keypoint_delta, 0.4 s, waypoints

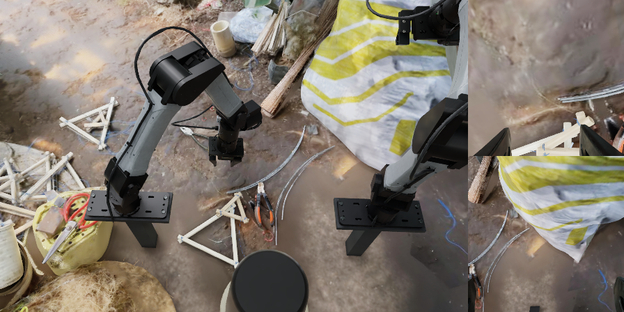R 396 571 656, 3 88 47, 100 -1 -5, 98. L -53 1015 621, -14 99 -5, 99 15 3, 49. Camera 1135, -2 84 54, 100 2 0

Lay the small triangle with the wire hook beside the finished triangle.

R500500500 L540520427495502499490496534
